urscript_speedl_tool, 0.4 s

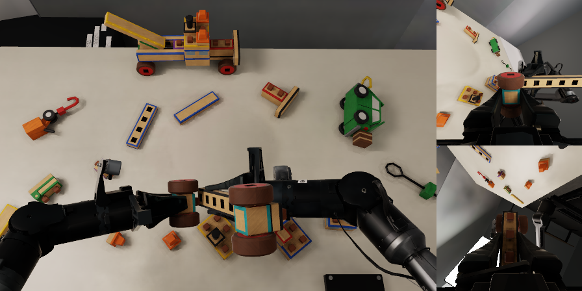R 2 592 185, -95 31 8, 6 43 -90, 31. L -65 612 187, 92 28 27, 37 -85 -37, 31. Camera 865, 1 90 43, 100 -1 0

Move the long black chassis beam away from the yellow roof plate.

speedl(in_tool([-0.001, -0.001, 0.000, 0.00, 0.00, 0.00]), a=5) # right
rq_move(207) # right
speedl(in_tool([0.001, 0.000, 0.001, 0.00, 0.00, 0.00]), a=5) # left
rq_move(208) # left
